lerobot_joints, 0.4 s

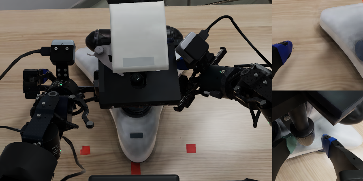R joints 49 25 -82 35 48 27 21, 414 -65 99, 52 67 -52, 80 -61 2, 39. L joints -29 -6 19 43 -16 9 11, 438 137 63, 80 -3 -60, -5 -100 -1, 99. Camera -70 9 818, 52 -1 -85, -2 -100 0
{"right_j1.pos": 48.6, "right_j2.pos": 25.4, "right_j3.pos": -82.0, "right_j4.pos": 35.4, "right_j5.pos": 47.6, "right_j6.pos": 27.3, "right_j7.pos": 21.4, "right_grip.pos": 39, "left_j1.pos": -29.2, "left_j2.pos": -5.7, "left_j3.pos": 18.7, "left_j4.pos": 43.3, "left_j5.pos": -16.1, "left_j6.pos": 9.1, "left_j7.pos": 10.6, "left_grip.pos": 99}

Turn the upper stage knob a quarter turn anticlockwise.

{"right_j1.pos": 36.9, "right_j2.pos": 28.0, "right_j3.pos": -67.3, "right_j4.pos": 50.7, "right_j5.pos": 47.0, "right_j6.pos": 10.6, "right_j7.pos": 14.5, "right_grip.pos": 40, "left_j1.pos": -28.6, "left_j2.pos": -5.6, "left_j3.pos": 19.0, "left_j4.pos": 42.8, "left_j5.pos": -16.1, "left_j6.pos": 8.7, "left_j7.pos": 12.0, "left_grip.pos": 100}
